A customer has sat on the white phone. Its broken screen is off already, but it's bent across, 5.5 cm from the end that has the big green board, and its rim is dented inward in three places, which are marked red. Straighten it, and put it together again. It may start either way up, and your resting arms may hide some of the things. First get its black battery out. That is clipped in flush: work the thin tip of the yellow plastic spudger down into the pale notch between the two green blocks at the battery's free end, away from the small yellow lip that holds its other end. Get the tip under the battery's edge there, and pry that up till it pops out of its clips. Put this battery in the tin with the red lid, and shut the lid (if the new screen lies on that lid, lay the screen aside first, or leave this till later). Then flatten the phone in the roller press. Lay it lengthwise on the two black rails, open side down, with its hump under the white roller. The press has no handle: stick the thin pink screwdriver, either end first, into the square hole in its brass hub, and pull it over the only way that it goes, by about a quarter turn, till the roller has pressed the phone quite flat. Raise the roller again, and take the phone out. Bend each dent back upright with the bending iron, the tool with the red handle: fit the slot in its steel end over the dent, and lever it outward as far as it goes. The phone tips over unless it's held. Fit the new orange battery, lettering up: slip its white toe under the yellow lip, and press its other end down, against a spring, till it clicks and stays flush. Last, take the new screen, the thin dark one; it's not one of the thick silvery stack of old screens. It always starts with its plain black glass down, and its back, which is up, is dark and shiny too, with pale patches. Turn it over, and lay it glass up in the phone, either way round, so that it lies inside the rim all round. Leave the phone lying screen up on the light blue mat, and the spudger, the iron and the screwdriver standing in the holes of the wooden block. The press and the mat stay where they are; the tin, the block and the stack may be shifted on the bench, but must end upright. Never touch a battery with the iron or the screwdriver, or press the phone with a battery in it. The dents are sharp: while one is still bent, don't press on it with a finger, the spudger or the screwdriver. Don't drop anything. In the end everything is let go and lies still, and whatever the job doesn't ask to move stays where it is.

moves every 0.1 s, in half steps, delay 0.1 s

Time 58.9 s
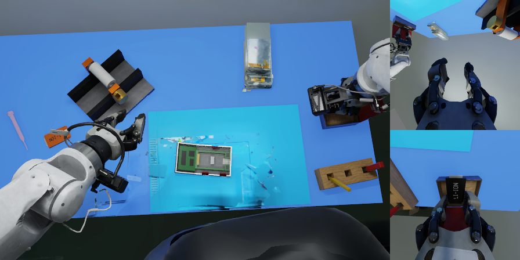C575 R600735329489599498488500599037e619617273 L472688307542560568411513544037e390639207

R523502510
R517500509500498500490
R513502504
R514502502
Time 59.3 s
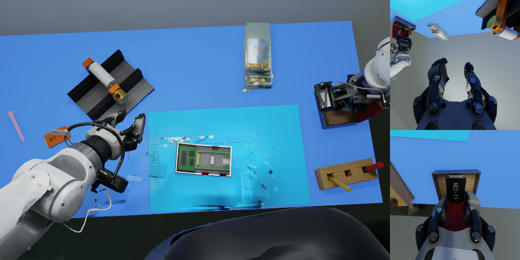C575 R604735331489599498487500599037e617617274 L472688307542560568411513544037e390639207

R513502504e485496507
R513504504e482494511
R510502504
hold
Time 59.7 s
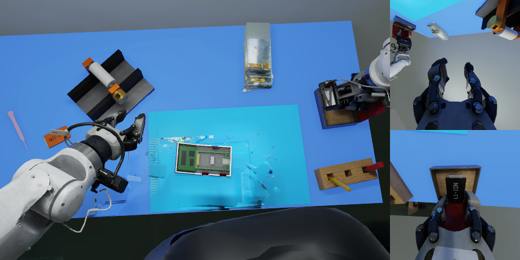C575 R607735332488599498488500599037e616617275 L472688307542560568411513544037e390639207

hold
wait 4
R498514500500498502490
R496528499
R496532497
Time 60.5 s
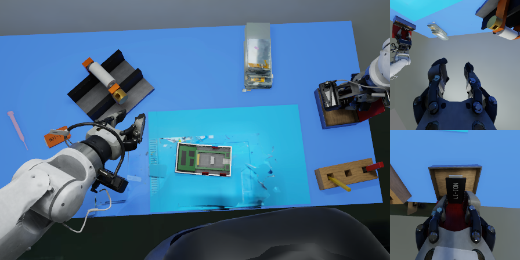C575 R607737332488599498487500599037e615618276 L472688307542560568411513544037e390639207

R496526499
R496520501e480510513
R498510502e480502513
R502510498
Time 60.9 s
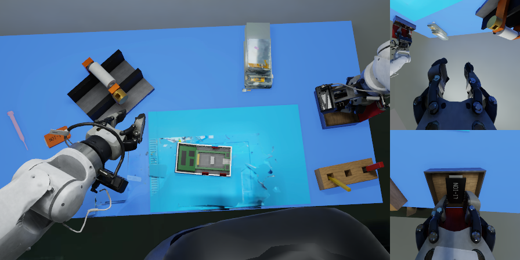C575 R606742332487599498487500599037e613621278 L472688307542560568411513544037e390639207

R504512501
R500514500
R498514500
R496512501
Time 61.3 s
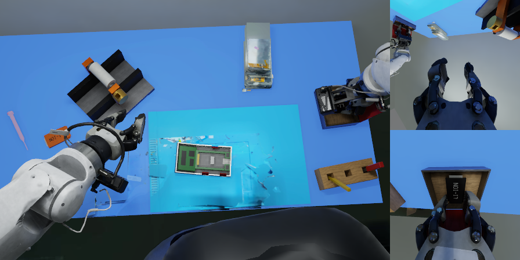C575 R607744331488599498487501599037e611623279 L472688307542560568411513544037e390639207

R496506501500500500516e486504508
R498500502500500500516e489500506
R502500500498500500514
hold
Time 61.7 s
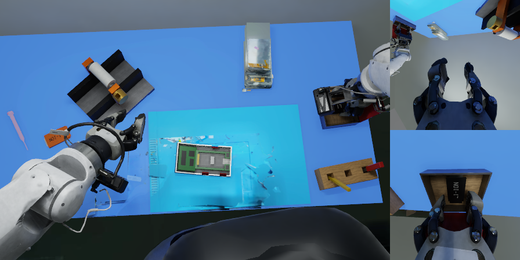C575 R606745332488599497487501599050e610623280 L472688307542560568411513544037e390639207

hold
hold
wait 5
R498454500502500498500
R498410502
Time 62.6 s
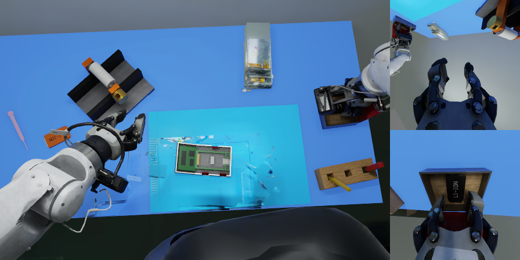C575 R606744331488599497487502599051e610622279 L472688307542560568411513544037e390639207

R495394515512500490488
R494404521521498481488
R484412520526498478493
R484414522528498476500
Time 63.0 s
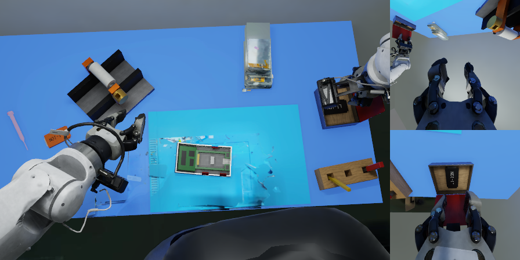C575 R606726334498600507486493599041e611606274 L472688307542560568411513544037e390639207

R495418519524498476500
R507422517524498476500
R534440514517498483500
R556458507508498489500
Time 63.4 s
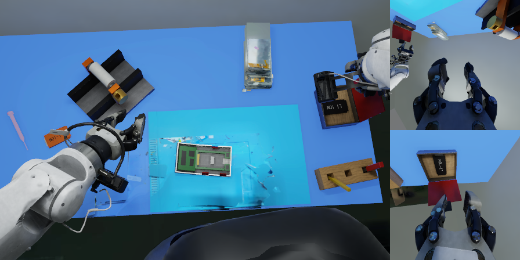C575 R606710339514596525482478596040e608594268 L472688307542560568411513544037e390639207

R572468508508500491500
R573478510507502493500e536502478
R576486509505502493500e540508480
R550494504
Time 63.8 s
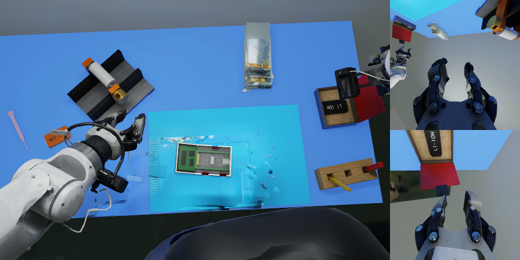C575 R619705341520593530479475594040e612591264 L472688307542560568411513544037e390639207

R540506505
R546518506
R542530501
R529534499
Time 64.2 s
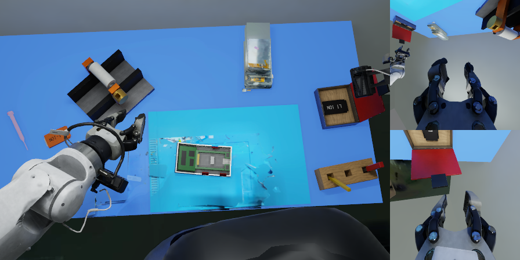C575 R627706342521593530479474594040e616594264 L472688307542560568411513544037e390639207

R503536496
R485538495
R463522494499500506500
R455504490498498510500
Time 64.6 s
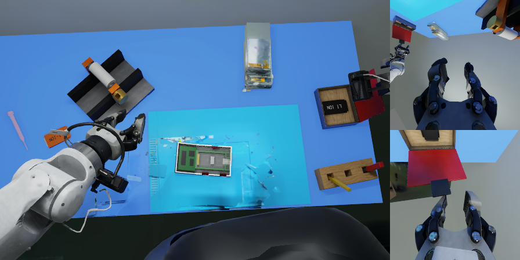C575 R627713342521593530480474594040e616597266 L472688307542560568411513544037e390639207

R452494494498500510500
R452494496496500510500
R452496496495500507500e500502502
R450500494493500505500e497504506
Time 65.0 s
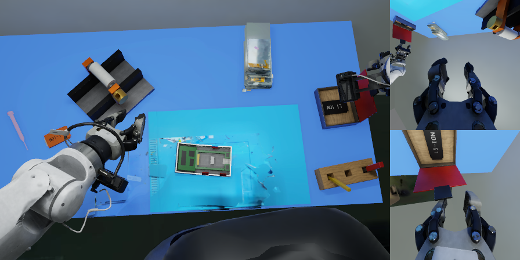C575 R618712340515595528482475595040e615597266 L472688307542560568411513544037e390639207

R448506493493502505500
R453512492491502505500
R455514492491500505500
R456516495491500505500
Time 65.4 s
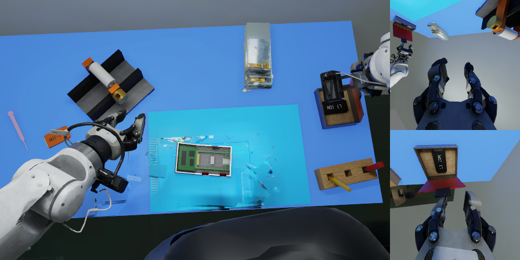C575 R608714339512597522484480597040e613598268 L472688307542560568411513544037e390639207

R458522495491500505500
R460526495491500505500
R463530494491500505500
R465532494491500505500
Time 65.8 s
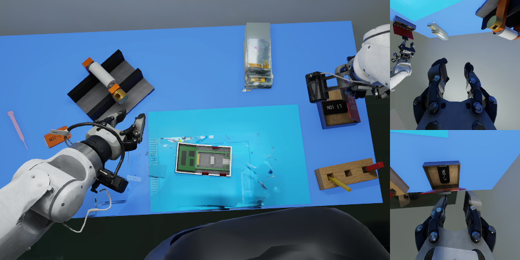C575 R599718338508598516485485598040e609600272 L472688307542560568411513544037e390639207

R468534495491502503500
R468534495491502503500
R476532496491500503500
R482530497493500503500
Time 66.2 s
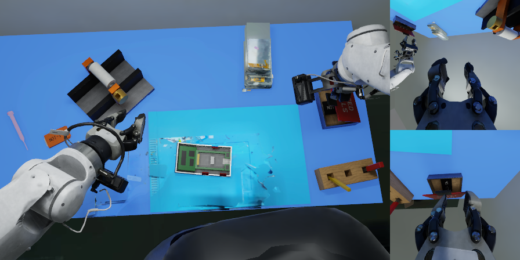C575 R593724337506599510486491599040e605605277 L472688307542560568411513544037e390639207

R486528498495500503500
R487526496495500503500
R488526498493500503500
R488526498493500503500
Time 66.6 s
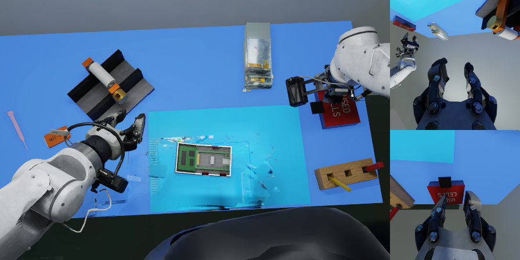C575 R590730336503600506486495599040e603609279 L472688307542560568411513544037e390639207

R490528498
R492526497496500501500
R494518499
R498514502498500502500
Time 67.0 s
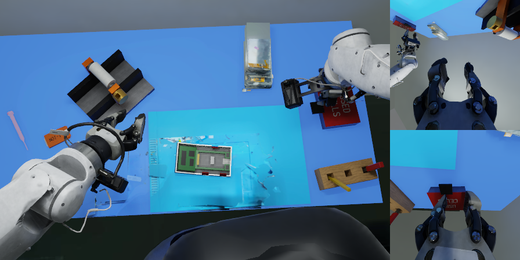C575 R588735336502600503486498599040e601613281 L472688307542560568411513544037e390639207

R496514499
R498516498498500502500
R498510500
R500510500
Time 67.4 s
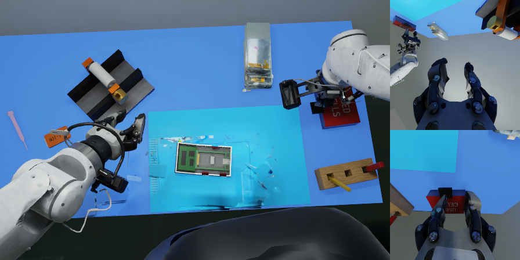C575 R587737335501600501486499599040e600616282 L472688307542560568411513544037e390639207

R498512500498500500500
R498512500
R500506500
hold
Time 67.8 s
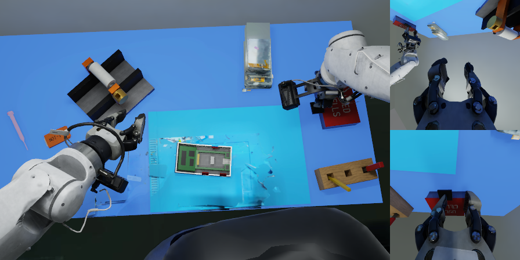C575 R587739335501600500486500599040e600618283 L472688307542560568411513544037e390639207

Re491498503
Re491498503
hold
hold
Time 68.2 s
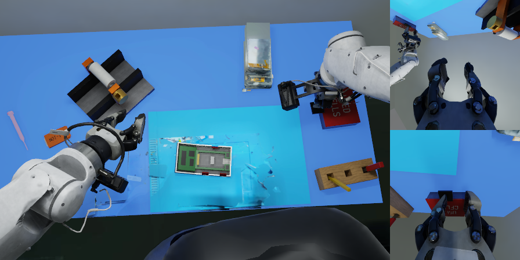C575 R587740335501600500486501599040e599618283 L472688307542560568411513544037e390639207

hold
hold
hold
hold
hold
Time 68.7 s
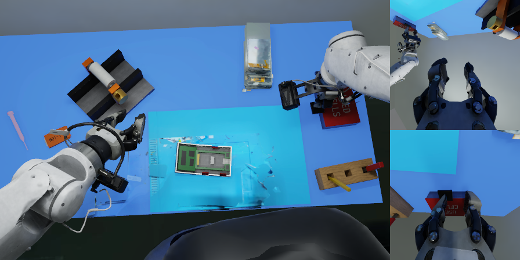C575 R587739335501600500486500599040e599617283 L472688307542560568411513544037e390639207

hold
R492464497
R485428493
R462444485500502502540
R444480472500504502540
R439500465498502502540
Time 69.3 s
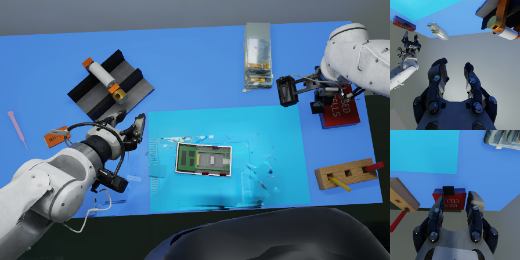C575 R582730333500600500488500599062e598610281 L472688307542560568411513544037e390639207

R435502467500502502532
R435504467500502502520
R431504462500500502508
R431504464500502502500
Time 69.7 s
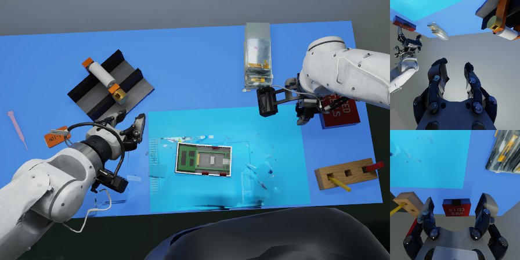C575 R570731326499600500491500600102e594607281 L472688307542560568411513544037e390639207

R431504462
R431506464500502502500e483502503
R431506462e485506504
R430508460497502504500
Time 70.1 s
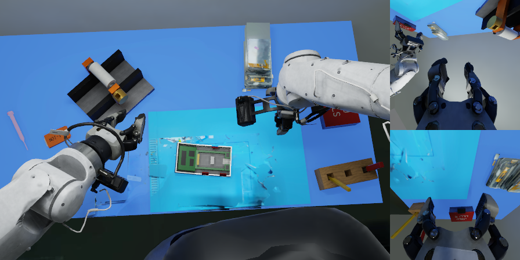C575 R557732320498600501493499600103e589606282 L472688307542560568411513544037e390639207

R430506460
R432506460500502502500
R432508460
R432508460498502502500
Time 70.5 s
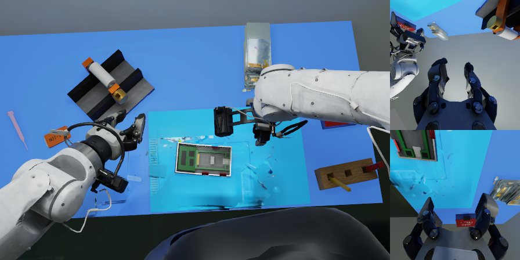C575 R543733313497600501496499600103e583607283 L472688307542560568411513544037e390639207

R432508460
R432506460500502502500
R432506460e475520506
R432508460498502502500e477522506
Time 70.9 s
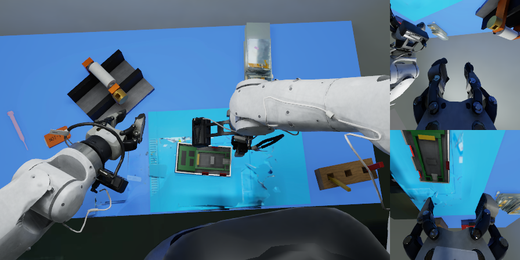C575 R530734306496600501499499600103e576609283 L472688307542560568411513544037e390639207

R430508460
R437506465500502502500
R457504476
R465504480
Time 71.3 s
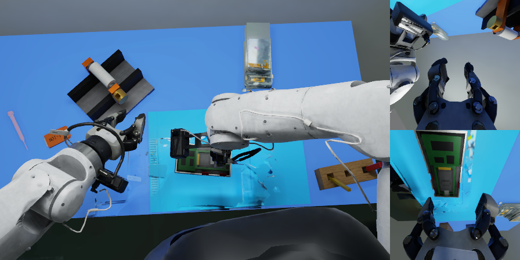C575 R518735299495600501501499600103e570612284 L472688307542560568411513544037e390639207

R467504482500502502500
R465502480
R474502483
R478502488
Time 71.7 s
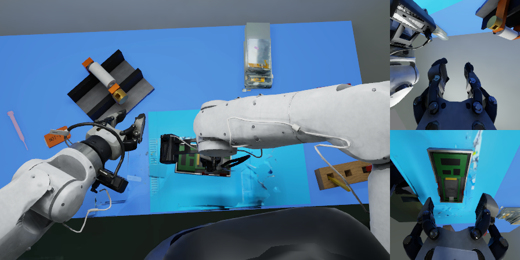C575 R512736296494600501502499600103e567613284 L472688307542560568411513544037e390639207

R482502489
R483502491
R483502491
R483502491498502502500
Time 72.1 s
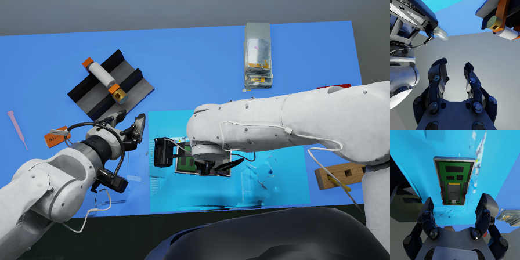C575 R509736295494600501502499600103e565614284 L472688307542560568411513544037e390639207

R486500489
R491500494
R494500497
hold
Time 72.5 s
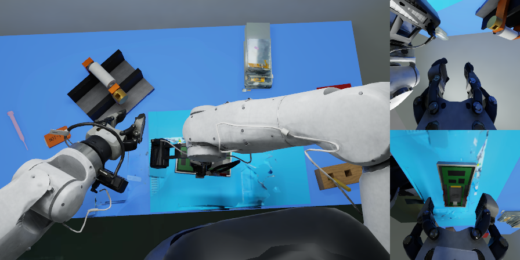C575 R507736294494600500503500600103e563615284 L472688307542560568411513544037e390639207

R496500497
R499500496
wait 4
R500516500
R498530502500504500500
R501536504
R502530502
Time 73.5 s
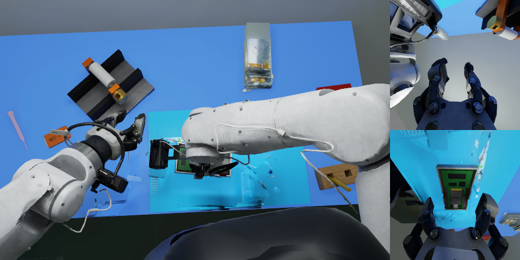C575 R506740293493600500504500600103e563617284 L472688307542560568411513544037e390639207

R504524503502502498500
R502514502
R502512502
R501514504500502500500e483500495
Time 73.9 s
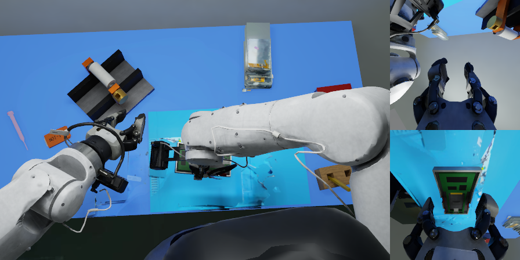C575 R506743293494600500505500600103e561620284 L472688307542560568411513544037e390639207

R504518503e481500495
R505516505
R503514505500502498500
R502510500500502500460
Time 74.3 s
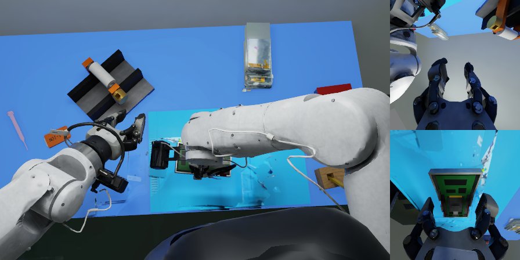C575 R506746294494600500506500600103e559621284 L472688307542560568411513544037e390639207

R502504500500500500460
R504502503500500498460
R504502501500500498460
R504502501500500500460
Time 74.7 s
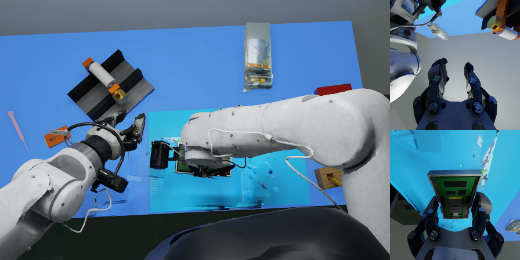C575 R506747294494600501507500600082e558622284 L472688307542560568411513544037e390639207

R504502501500500500460
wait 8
R504474501
R504448501502500500490
R497442504514496511490
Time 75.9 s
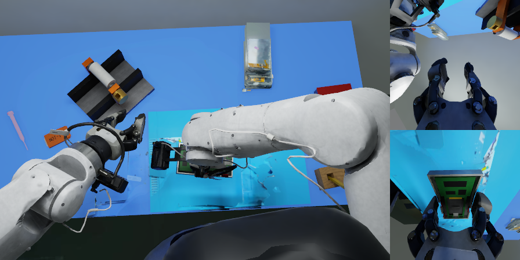C575 R507745293494600500507500600082e560620283 L472688307542560568411513544037e390639207

R495450505523494518490
R503460496525492520490
R502462498529490523490
R504464501529490523490
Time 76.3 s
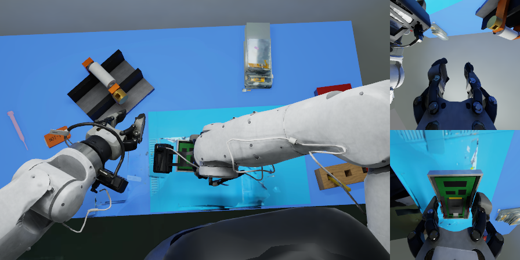C575 R506735294481597516503484599082e565610282 L472688307542560568411513544037e390639207

R501464504529490523490
R498462514529490523490
R493462519529490521490
R489460531529490521490
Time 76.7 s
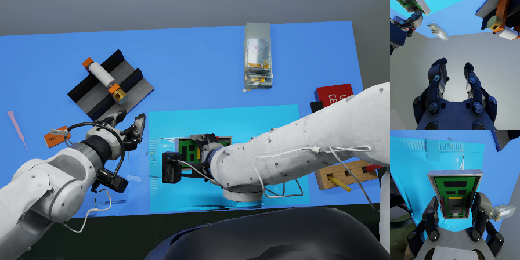C575 R505728296463586534501464593082e570606282 L472688307542560568411513544037e390639207

R483460538529488521490e524504504
R480460547531490522490e523508506
R475460551529490521490
R475460553529488521490
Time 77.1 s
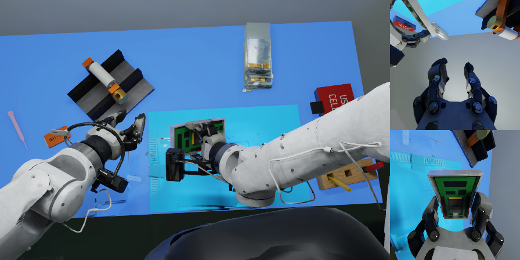C575 R500719304447570547501444583082e574606282 L472688307542560568411513544037e390639207

R476458559531490522490
R472462556529490521490
R467462553529488521490
R465466551527488519490e510536512
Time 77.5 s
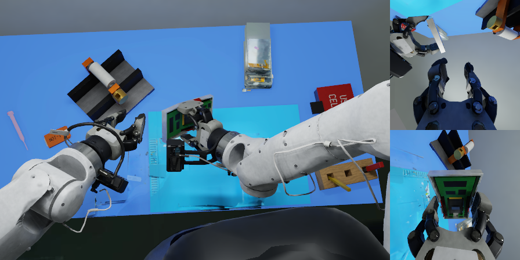C575 R494711315432550555504428570081e575610284 L472688307542560568411513544037e390639207

R467474541524490516490e510538512
R470480533518492515490
R481488517509494508490
R483488515509496506490
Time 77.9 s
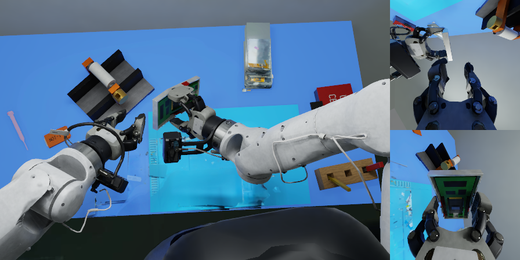C575 R488706322424534555507420559081e576616285 L472688307542560568411513544037e390639207

R479484515511494508490
R479486515511494508490e505522505
R484490511507496505490e510520504
R486490512505498505490
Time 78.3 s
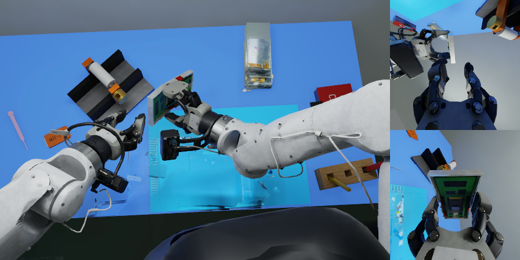C575 R485705324421528554508416554081e576618286 L472688307542560568411513544037e390639207

R486488512507498505490
R486488512507496505490
R484488509507496505490
R489490506505498505490
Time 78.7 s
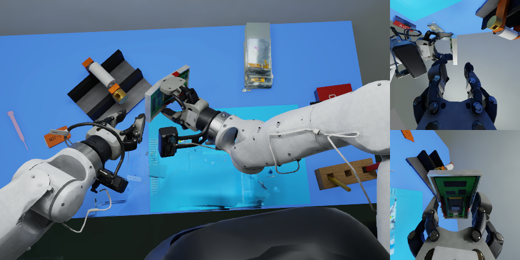C575 R483703326419524554509415551081e576621286 L472688307542560568411513544037e390639207

R491492503e508510501
R494494501e510506502
R497494504
R497494504
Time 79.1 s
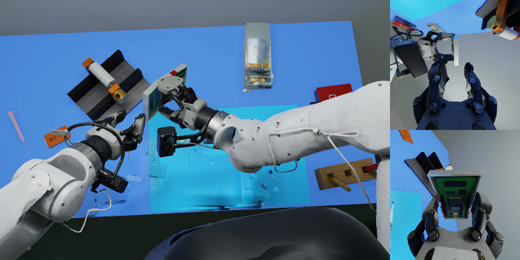C575 R482703326418522553510414550081e577622287 L472688307542560568411513544037e390639207

R497494504
R498496502
hold
hold
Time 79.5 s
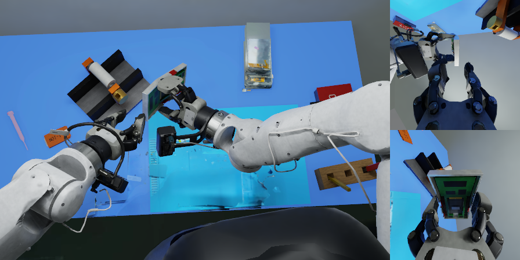C575 R481702326418521553510414550081e577623287 L472688307542560568411513544037e390639208

hold
L507514515
L515528529
L519534534
L517532529e520550526
L511520518e515548509
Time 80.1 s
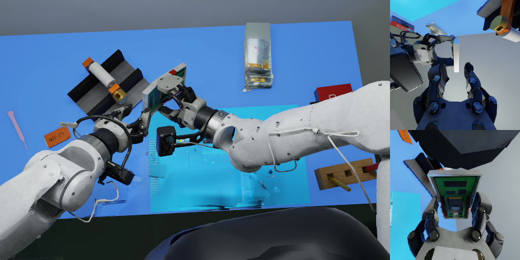C575 R481702326418521553510414550081e577623287 L475693312542560568411512544037e392643213

L510516514
L509516516
L509516516
L507510509e512532502
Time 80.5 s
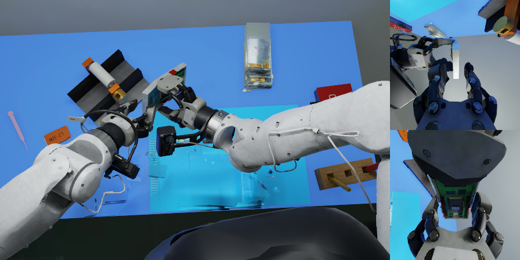C575 R481702326418521553510414550081e577623287 L477696316542560568411513543037e395649215

L505510507e513536498
L507508509
L507510509
L506508511
